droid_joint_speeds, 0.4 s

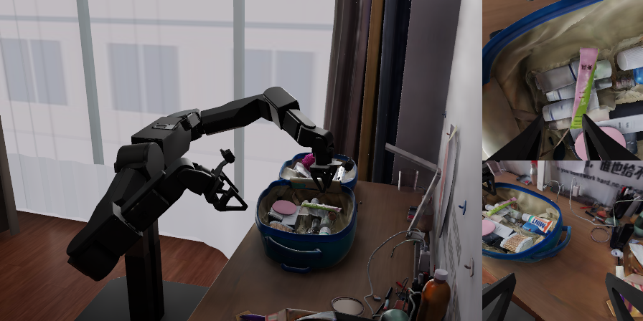R joints -11 69 -25 -122 -88 -1 74, 472 -352 269, 74 40 -54, 48 -88 1, 99. L joints 104 -17 -108 76 114 40 -73, 667 80 144, 10 -1 -99, -25 -97 -2, 41. Torso joints 160. Base. Camera 786 -1543 827, -23 91 -34, 97 25 0

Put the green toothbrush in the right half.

[0.00, 0.00, 0.00, 0.00, 0.00, 0.00, 0.00, 0.01, 0.08, -0.30, 0.04, 0.28, 0.00, 0.12, 0.16, 0.58, 0.000, 0.000, 0.000, 0.004]
